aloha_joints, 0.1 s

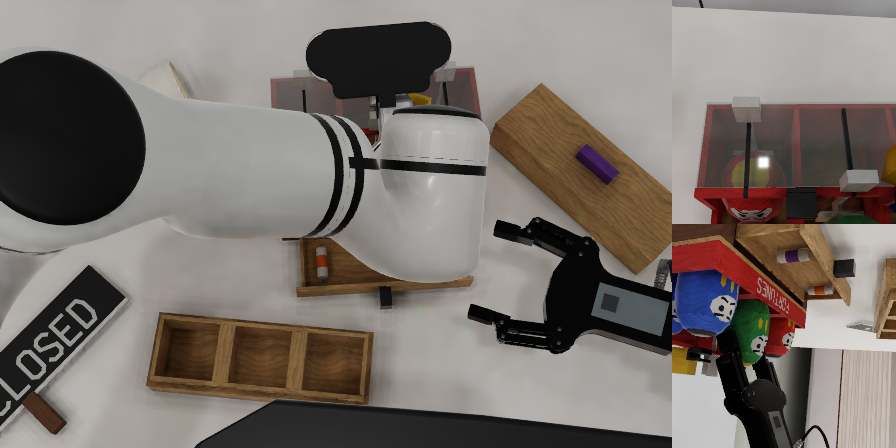R joints -2 81 48 71 -13 62 35, 271 -120 197, 42 90 -13, -91 41 -11, 63. L joints -104 -111 -8 -58 -76 52 81, 412 -49 103, 44 -1 -90, -1 -100 1, 51. Camera 105 21 764, 36 -3 -93, -8 -100 0
[-1.816, -1.933, -0.131, -1.010, -1.319, 0.911, 1.417, 0.80, -0.036, 1.409, 0.835, 1.246, -0.229, 1.089, 0.610, 0.99]

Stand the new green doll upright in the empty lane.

[-1.804, -1.953, -0.123, -0.983, -1.314, 0.899, 1.424, 0.17, -0.036, 1.409, 0.835, 1.246, -0.229, 1.089, 0.610, 1.00]
